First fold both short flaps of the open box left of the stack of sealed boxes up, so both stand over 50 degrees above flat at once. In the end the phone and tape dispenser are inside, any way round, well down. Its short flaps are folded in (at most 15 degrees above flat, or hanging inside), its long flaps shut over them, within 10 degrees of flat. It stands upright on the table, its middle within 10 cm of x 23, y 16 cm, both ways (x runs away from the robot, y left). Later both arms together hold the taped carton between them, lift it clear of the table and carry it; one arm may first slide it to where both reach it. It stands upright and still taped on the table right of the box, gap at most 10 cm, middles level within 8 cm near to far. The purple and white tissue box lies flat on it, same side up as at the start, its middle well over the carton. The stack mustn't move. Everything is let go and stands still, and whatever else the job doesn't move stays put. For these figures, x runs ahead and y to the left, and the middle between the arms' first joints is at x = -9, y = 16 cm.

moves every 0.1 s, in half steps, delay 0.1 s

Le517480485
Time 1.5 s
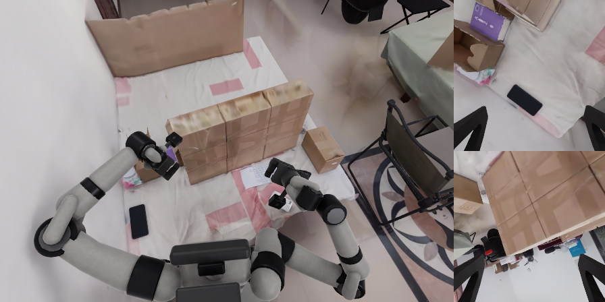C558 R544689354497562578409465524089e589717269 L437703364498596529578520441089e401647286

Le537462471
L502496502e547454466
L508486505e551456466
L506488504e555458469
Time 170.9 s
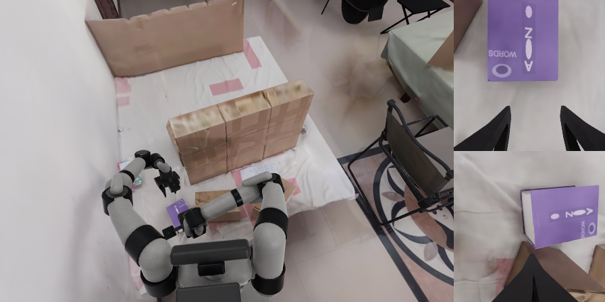C558 R448772329471593522457467584000e533705342 L427779367504587451417476450045e409687324

R500552498
R497512506 Le512492505
R490490503 Le510494505
R492492505
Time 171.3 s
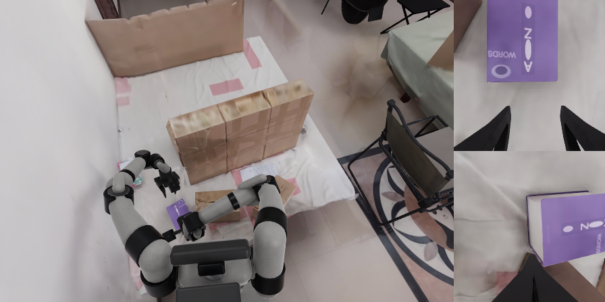C558 R449780328474594520457470585000e531707342 L426779366503587450417475451045e410686325

R492494505
R494494505
R496496504
R498496504
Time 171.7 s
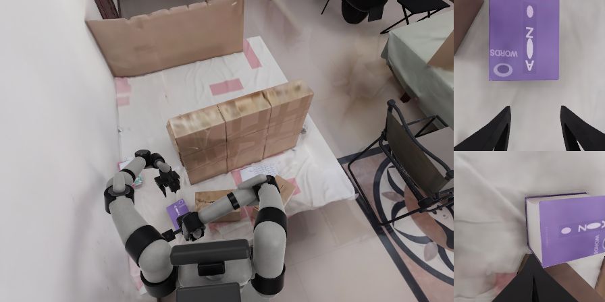C558 R449779329473594520457469585000e531707342 L427779367504587451417476450045e411686325

hold
hold
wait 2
R498538502 L500538500
R498578504 L500576500
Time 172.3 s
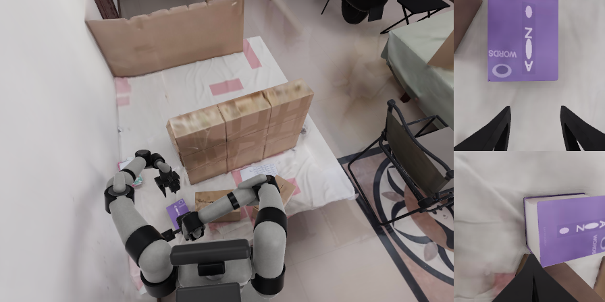C558 R447780329471593521457467584000e530708342 L426780368504588452417476450045e412688326

R504592504 L505592488
R498576504 L514584479
R487544507e493534489 L516548481
R491524509e497524494 L516522481
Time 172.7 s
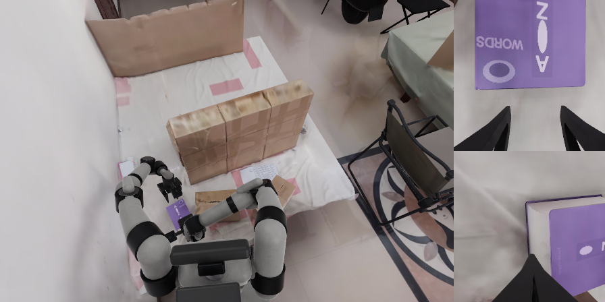C558 R447794332471593523457466584000e528712341 L427794365504587450417475451045e414696328

R495510512498502498500 L513508483498504498500
R494502524502504498500 L510506483
R489494529506504501500 L512508481496502498500
R489490537510504503500 L516510475494506496500
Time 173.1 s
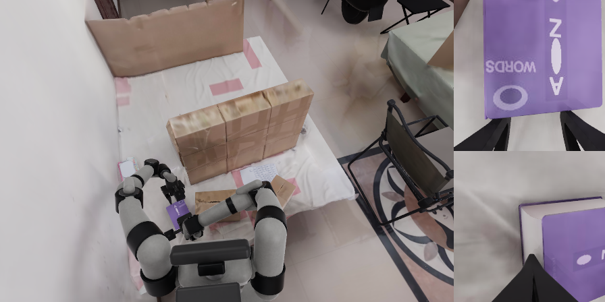C558 R445795334472593522458467584000e528715340 L430796363504587450416476452045e414696328

R486486547514504505500 L522512474493506493500
R483480559517506508500e504506498 L527514468493508493500
R483472559517506508500e506504501 L527506470493508493500
R483462557517506508500 L527496470493506491500
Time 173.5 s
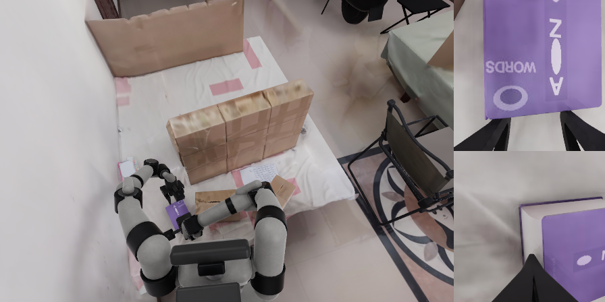C558 R444795334471593522457467584000e528715340 L429796363503587451416476452045e413695327

R485436557517506508500 L530472472491506491500
R485414559517506508500 L526452474493506493500
R485392561519506508500 L522430478495506494500
R485380561519506508500 L522416478493506493500
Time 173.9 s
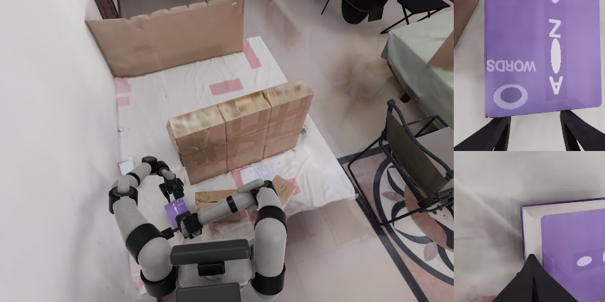C558 R445785333472594521458468585000e529712341 L430785363504587451415476452045e411689325

R483416559519506508500 L520452478492506495500
R485456559519506508500 L524492478492506495500
R489478553518506506500 L527518468491504493500
R490478551518506506500 L529518468491506491500
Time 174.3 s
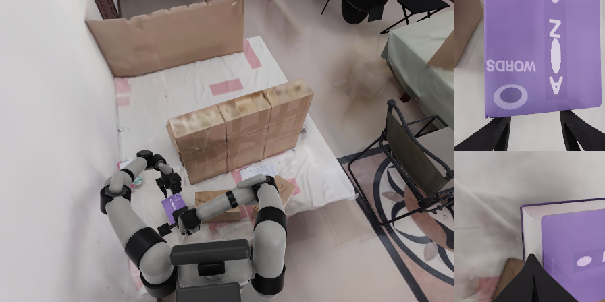C558 R444777334471593522458467584000e530707342 L429777364503587451416476452045e409681322

R488478551517506508500 L529516470491506491500
R488478551517506508500 L529516470491506491500
R488478551517506508500 L529516470491506491500
R487478553517506508500 L529516470491506491500
R488440551517504508500 L525478470493504493500
R488402549517502508500 L521440468493500493500
R483378555519502508500 L516414475495500494500
R483380559521502510500 L514412481495500494500
